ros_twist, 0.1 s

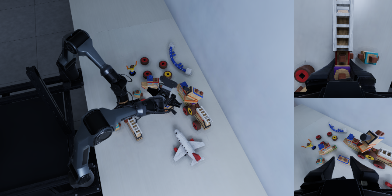R 444 -50 184, 44 60 -67, 72 -68 -14, 45. L 245 -35 31, 6 -25 -97, -97 -24 0, 31. Camera 180 -662 1129, 15 54 -83, 97 -26 0

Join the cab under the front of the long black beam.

right_twist: {linear: {x: 0.000, y: 0.000, z: 0.000}, angular: {x: 0.00, y: 0.00, z: 0.00}}
right_gripper: {position: 0.045}
left_twist: {linear: {x: -0.013, y: -0.010, z: 0.185}, angular: {x: -0.20, y: -0.06, z: 0.21}}
left_gripper: {position: 0.020}
